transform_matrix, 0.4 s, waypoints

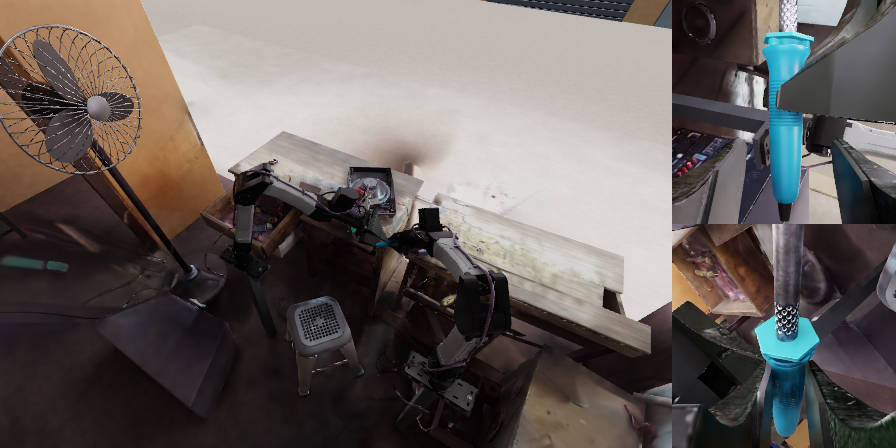R 282 -84 162, 35 61 -71, -45 -56 -70, 18. L 258 -54 170, 30 -89 -34, -3 -37 93, 49. Camera -389 -285 982, 57 37 -74, 54 -84 0
right matrix: 0.823 -0.447 0.350 0.282 -0.563 -0.559 0.609 -0.084 -0.076 -0.698 -0.712 0.162; gripper: 0.018
left matrix: 0.954 -0.035 0.297 0.258 0.264 -0.371 -0.890 -0.054 0.142 0.928 -0.345 0.170; gripper: 0.049

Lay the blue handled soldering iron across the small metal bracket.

right matrix: 0.823 -0.444 0.354 0.282 -0.563 -0.557 0.611 -0.085 -0.074 -0.702 -0.708 0.165; gripper: 0.000
left matrix: 0.947 -0.034 0.320 0.262 0.285 -0.370 -0.884 -0.058 0.149 0.928 -0.341 0.169
